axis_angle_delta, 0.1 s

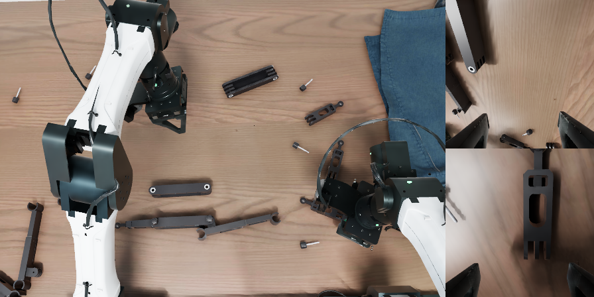R 183 -214 46, 5 21 -98, 91 -42 -4, 62. L 372 112 136, -27 -25 -93, 96 1 -29, 52. Camera 30 19 907, 34 1 -94, -2 -100 -2

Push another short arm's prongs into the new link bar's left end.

right position: 0.5 0.4 -1.3; rotation: 0.01 -1.00 -0.02 1.0
left position: 0.0 0.0 0.0
